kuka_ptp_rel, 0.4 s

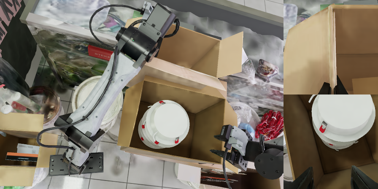R joints 101 52 82 -90 21 33, 28 -144 294, 27 53 -80, 89 -46 0, 45. L joints -38 105 130 -76 -15 -16, 373 79 336, 64 -16 -76, -27 -96 -3, 4. Camera -5 206 892, 31 -19 -93, -6 -98 18

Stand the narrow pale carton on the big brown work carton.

R: PTP_REL {A1 5.29, A2 1.91, A3 -2.26, A4 6.94, A5 -1.62, A6 -5.64}
R: GRIP(44.0)
L: PTP_REL {A1 -6.49, A2 5.07, A3 5.02, A4 -1.02, A5 -4.21, A6 -5.13}
L: GRIP(0.0)
